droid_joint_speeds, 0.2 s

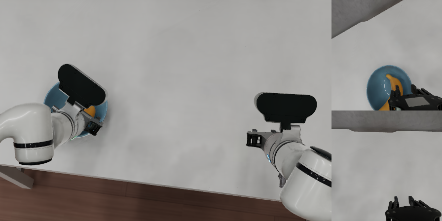R joints 37 89 51 112 32 -83 -116, 364 -167 177, 42 4 -91, 9 -100 0, 31. L joints -44 -78 -28 -98 145 -57 -52, 375 208 117, 40 -3 -92, -45 -88 -17, 35. Camera 95 0 1091, 31 4 -95, 13 -99 0

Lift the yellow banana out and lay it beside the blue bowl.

[0.00, 0.00, 0.00, 0.00, 0.00, 0.00, 0.00, 0.47, -0.34, 0.76, 0.38, 0.42, -1.79, 1.09, 2.07, 0.42]
